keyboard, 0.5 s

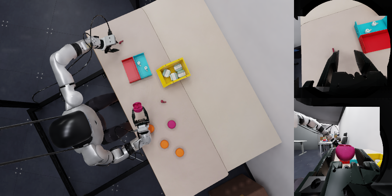R -44 924 18, -24 -26 93, 97 -3 24, 49. L -171 997 381, 68 72 16, 16 7 -98, 40. Camera 1077, 0 100 8, 100 0 0

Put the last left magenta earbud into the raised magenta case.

R> x43 L> a7 f17 w22 k1 q8 l3
